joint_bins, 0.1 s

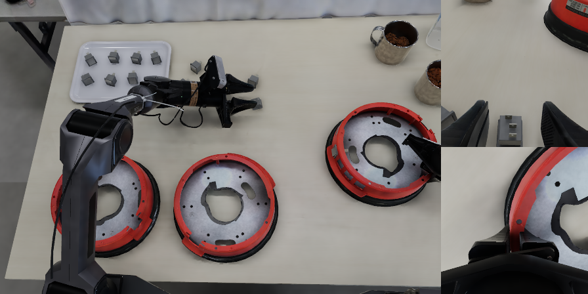R joints -16 103 -53 0 45 23, 281 -376 57, -3 -1 -100, 63 78 -3, 9. L joints -12 142 -89 89 -59 -47, 464 12 58, 19 -91 -37, -98 -21 2, 41. Camera 0 1 853, 38 8 -92, 6 -100 -7

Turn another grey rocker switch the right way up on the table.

128 128 128 128 128 128 0 128 128 128 128 128 128 107
